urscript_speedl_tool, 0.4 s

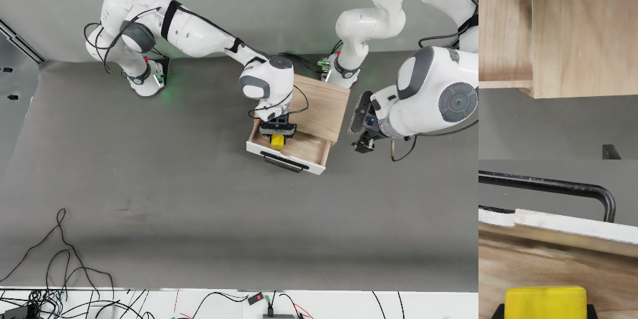R 126 880 403, 5 95 -31, -98 10 16, 52. L 373 704 350, -5 95 31, 33 -28 90, 83. Camera 1040, -4 94 34, 100 4 0

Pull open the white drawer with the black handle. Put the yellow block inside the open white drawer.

speedl(in_tool([0.000, -0.001, -0.001, 0.00, 0.00, -0.01]), a=5) # right
rq_move(219) # right
speedl(in_tool([0.001, -0.001, -0.001, 0.00, 0.00, 0.00]), a=5) # left
rq_move(1) # left
